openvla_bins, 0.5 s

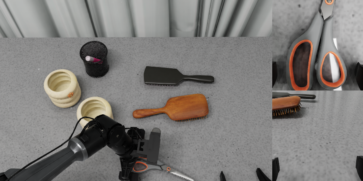R 297 241 801, -9 -67 74, 99 -9 4, 100. L 9 208 845, 34 51 79, -16 86 -48, 99. Camera 861, -1 -48 -88

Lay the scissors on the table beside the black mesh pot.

128 128 128 128 128 128 255 128 128 129 128 128 128 255
